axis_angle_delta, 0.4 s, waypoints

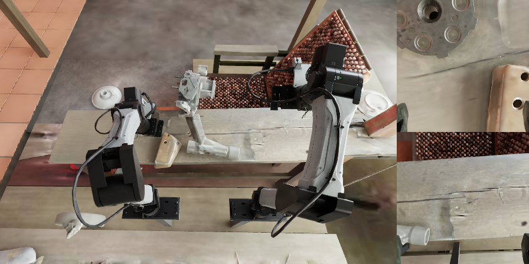R 277 -246 318, 48 0 -87, 0 -100 0, 98. L 286 234 92, 27 -5 -96, -10 -99 2, 95. Camera -123 33 845, 48 0 -88, 2 -100 1

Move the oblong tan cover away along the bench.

right position: 0.0 0.0 0.0
left position: -6.8 -6.5 1.0; rotation: 0.23 0.70 -0.67 13.9; gripper: 9.7
